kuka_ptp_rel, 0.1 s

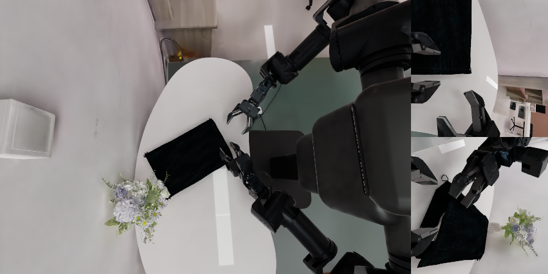R joints 41 -49 22 -102 -15 -28 15, 203 -161 94, 56 77 -32, 81 -59 0, 70. L joints 22 22 -40 -117 -8 24 -17, 241 -73 92, 43 -76 -48, -87 -49 0, 44. Camera 333 23 894, 0 -18 -98, -100 1 0

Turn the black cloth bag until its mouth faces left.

R: PTP_REL {A1 -2.26, A2 -1.42, A3 0.44, A4 0.82, A5 -1.09, A6 -0.19, A7 4.13}
R: GRIP(65.5)
L: PTP_REL {A1 1.41, A2 1.65, A3 1.06, A4 -2.90, A5 0.47, A6 0.81, A7 -0.28}
L: GRIP(45.2)
